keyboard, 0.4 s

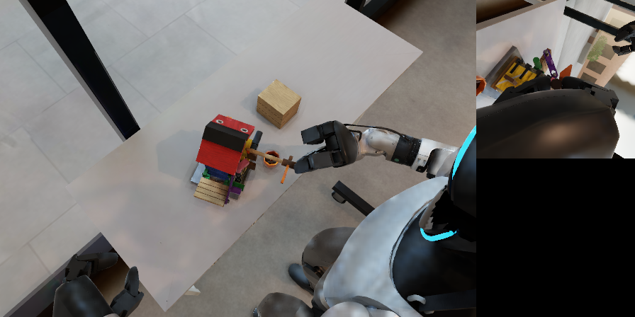R 116 561 235, -88 37 -30, -20 -86 -48, 12, tips -19 79 126, -19 97 122, -51 43 53. L -178 498 44, 26 69 67, -88 -11 46, 24, tips 20 64 126, 15 90 124, 47 33 51. Camera 719, 0 91 41, 100 0 0

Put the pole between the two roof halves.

R> a7 w3 x12 L> z6
